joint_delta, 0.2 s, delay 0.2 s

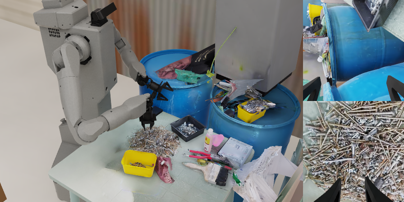R joints -36 -40 69 111 42 -39 88, 404 -58 92, -1 0 -100, 90 44 -1, 32. L joints -18 55 -28 -125 -46 44 5, 444 252 163, 93 0 -37, -37 1 -93, 89. Camera 949 -1442 1317, -29 77 -56, 94 35 0

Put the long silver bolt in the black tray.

R504502502494505495491499
